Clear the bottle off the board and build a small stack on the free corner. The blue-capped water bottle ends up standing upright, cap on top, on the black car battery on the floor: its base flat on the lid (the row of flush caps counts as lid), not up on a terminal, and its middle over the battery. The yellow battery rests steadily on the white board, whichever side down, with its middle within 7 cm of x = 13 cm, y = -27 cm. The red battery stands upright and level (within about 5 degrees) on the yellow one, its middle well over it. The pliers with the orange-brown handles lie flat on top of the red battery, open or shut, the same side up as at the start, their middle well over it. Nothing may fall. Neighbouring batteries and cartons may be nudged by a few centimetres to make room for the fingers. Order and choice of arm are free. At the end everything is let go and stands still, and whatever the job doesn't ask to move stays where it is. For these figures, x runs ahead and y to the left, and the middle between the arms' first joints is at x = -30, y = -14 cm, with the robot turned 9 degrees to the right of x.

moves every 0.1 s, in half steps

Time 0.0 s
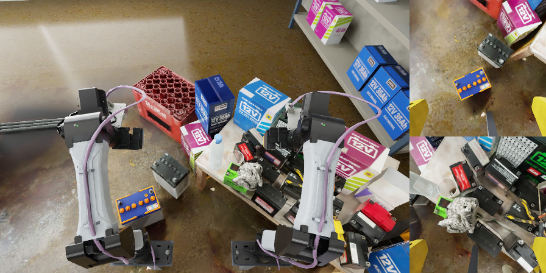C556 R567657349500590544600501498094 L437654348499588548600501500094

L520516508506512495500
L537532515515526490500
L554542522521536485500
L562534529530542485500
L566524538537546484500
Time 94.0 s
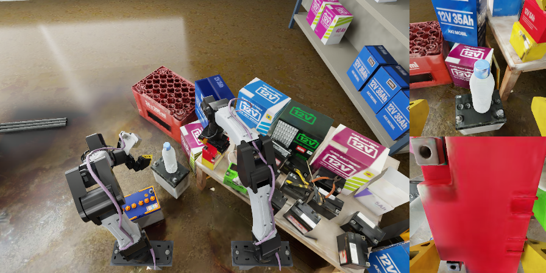C556 R512711376494600499580504440067 L442707373566545560568498426093

R491482527515498503490
R491484527513498503490
R493482522513498503490
R496482518510500502490
R496482518510500502490
R495482516510500502490
R496482518510500502490
R495482516510500502490
R496482518510500502490
R496482518510500502490
R495482516510500502490
R495482516510500502490
R496482518510500502490
R497502508503500501490
R500518500499500498490
R501530493494500496490
R503532492494500496490
R504540487489500496490
R504548482487500496490
R507552478484500495490
R508558476484500495490
R508562471481500494490
R509566469478500493490
R510572466476500492490
R510574466476500492490
R509572464476500492490
R509572464476500492490
R510572466476500492490
R509572464476500492490
R509572464476500492490
R510572466476500492490
R510572466476500492490
R509572464476500492490
R510572466476500492490
R510572466476500492490
R510572466476500492490
R509572464476500492490
R510572466476500492490
R509572464476500492490
R509572464476500492490
R500500500500500500490
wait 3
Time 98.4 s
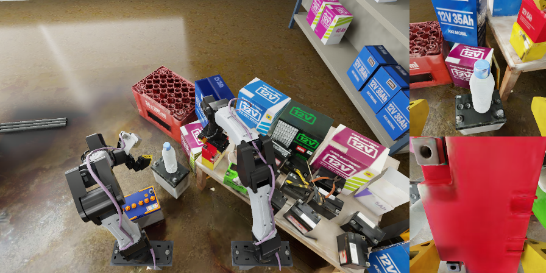C556 R511712377493600501581506441067 L442707373566545560568498426093

R500504500500500500522
R499504503500500500522
R500504500500500500520
R505506488492500497500
R508508480489500496500
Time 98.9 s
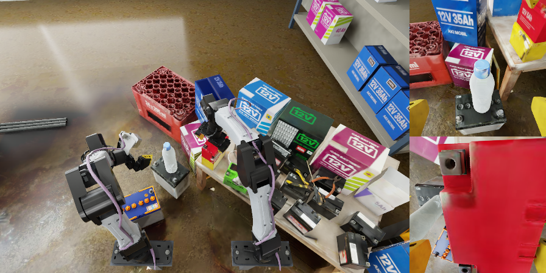C556 R510711380491600505581510442088 L442707373566545560568498426093

R508508480489500496500
R508508480489500496500
R508508480489500496500
R508508480489500496500
R508508480489500496500
R508508480489502496500
R507508483489502496500
R507508483489502496500
R507510483489502496500
R507512483489502496500
R506514481489502496500
R506514481489502496500
R514484475492502497500
R521452467492502497500
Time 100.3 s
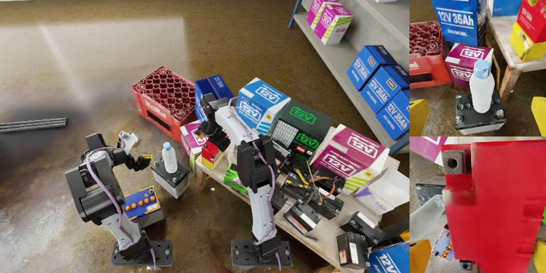C556 R510710380492600505581509442088 L442707373566545560568498426093

R524414463495502496500
R522376460503500496500
R552370451509500491500
R588386439511502486500
R609432431504502482500
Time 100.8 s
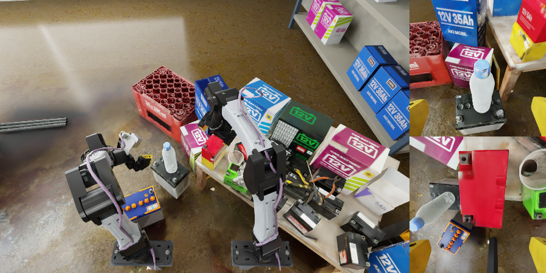C556 R515689376492599515581515444088 L442707373566545560568498426093

R620474437497504481500
R616502446491502482500
R580512459491500487500
R575510462495498489500
R578504458499498489500
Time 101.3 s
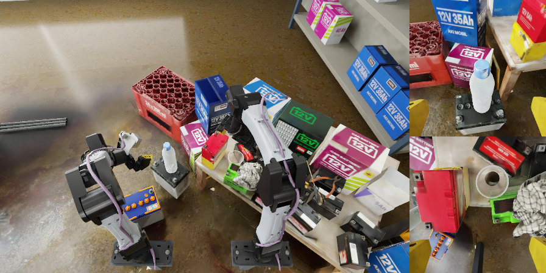C556 R533687369499599514581509443088 L442707373566545560568498426093

R589500455502498490500
R575498466502500490500
R574500469503500492500
R575506466503498492500
R586510458502498490500
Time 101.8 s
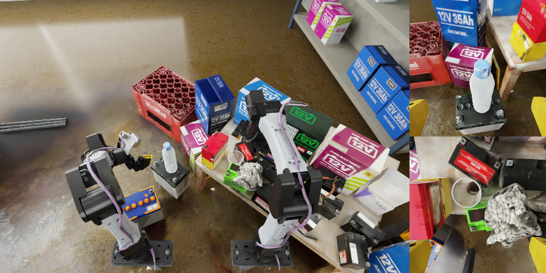C556 R548686364502598518581508442088 L442707373566545560568498426093

R570504465501500493500
R567500468503498492500
R570504466503496492500
R584510457501498493500
R567508464
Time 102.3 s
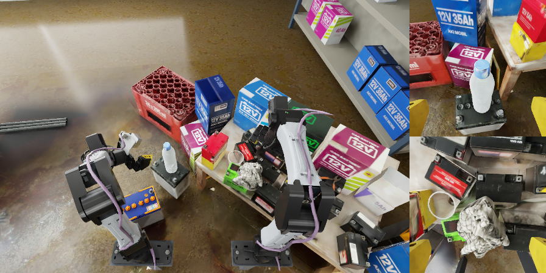C556 R563685359507597522581508441088 L442707373566545560568498426093

R563506466502496495500
R565508465502494495500
R575510457503496496500
R561508465
R555508467503494496500
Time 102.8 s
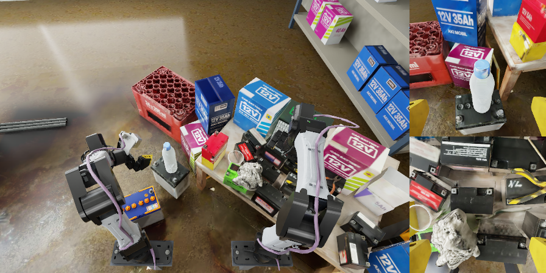C556 R578685354511596525580506441088 L442707373566545560568498426093

R557510467503492496500
R567512459504494498500
R554510466
R551510467504494498500
R553512467505492497500
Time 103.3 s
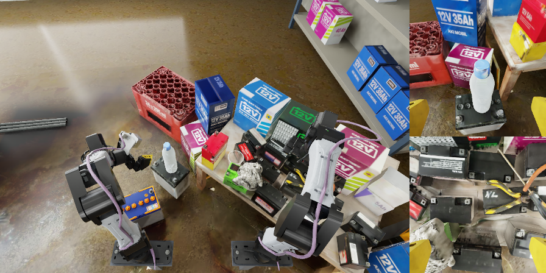C556 R591685349514595528581505442088 L442707373566545560568498426093

R562512459508492498500
R550510466506496499500
R547510469508494498500
R549512468508492498500
R559514461510492497500
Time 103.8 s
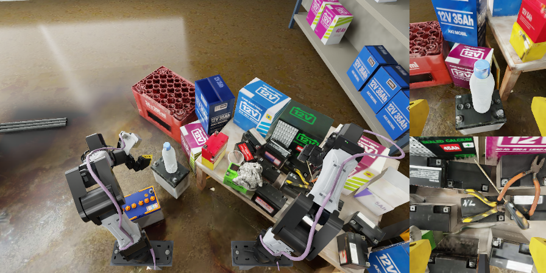C556 R605686342518593532581505441088 L442707373566545560568498426093

R546510467508494498500
R543514474508492498500
R547520474509492500500
R558526468511492499500
R545530473507494501500
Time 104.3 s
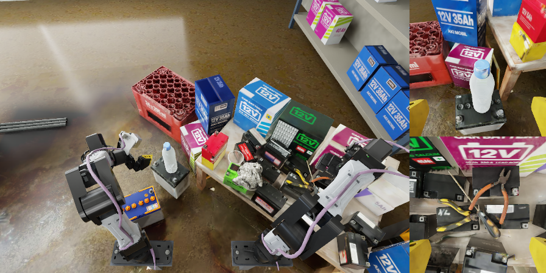C556 R619685334523590537581504441088 L442707373566545560568498426093

R540548486506492504500
R541562493505492504500
R544568493505494506500
R543578496505496504500
R532576506505496504500
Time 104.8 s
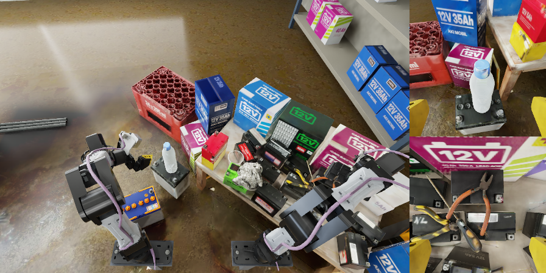C556 R629694332523589539582504443088 L442707373566545560568498426093

R524574512505496504500
R513556509505496504500
R508550507505498504500
R503546505504500507500
R501548506504500507500
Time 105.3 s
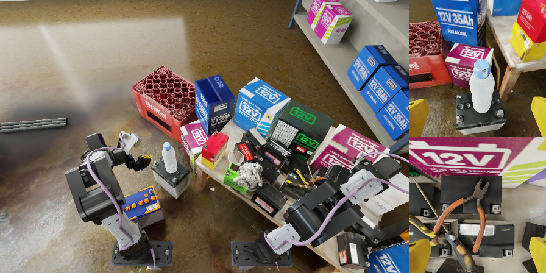C556 R633701334524588540583503444088 L442707373566545560568498426093

R497552504503500510500
R494548501503500510500
R494544501503500510500
R492542502501500511500
R492542502501500511500
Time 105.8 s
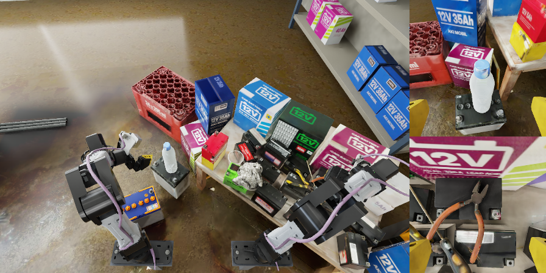C556 R635706335524588541583503444088 L442707373566545560568498426093

R491542500501500511500
R487536497501500511500
R485532497501500511500
R484530495501500511500
R482530496501500511500
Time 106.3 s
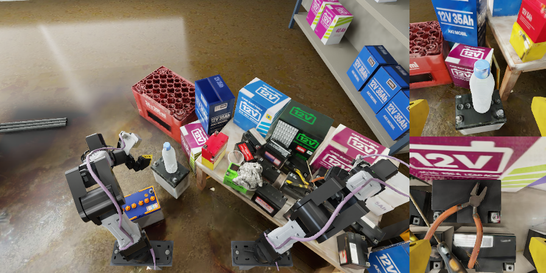C556 R636707336525588541583503444088 L442707373566545560568498426093

R482530496499500512500
R481530494499500512500
R482528496499500512500
R482528496499500512500
R482528496499500512500
R482528496499500512500
R482528496499500512500
R484526495501500511500
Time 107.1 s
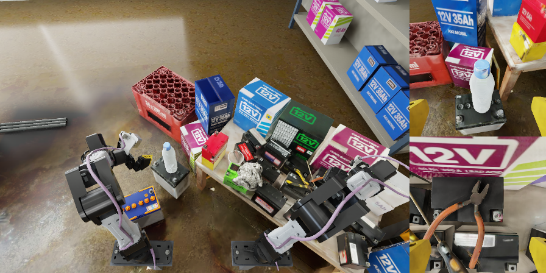C556 R635709336523588541583504445088 L442707373566545560568498426093

R487518496502502508500
R495508498
hold
hold
hold
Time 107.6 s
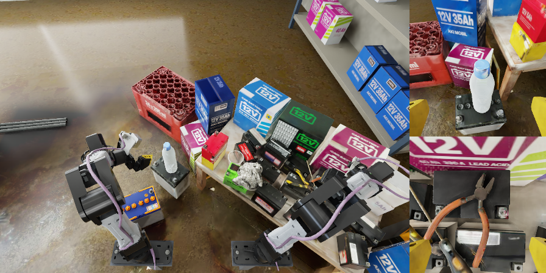C556 R633711336521589541583506445088 L442707373566545560568498426093

hold
R504512498499504498460
R506524499498506496460
R509534500496508493464
R512538501495508489483
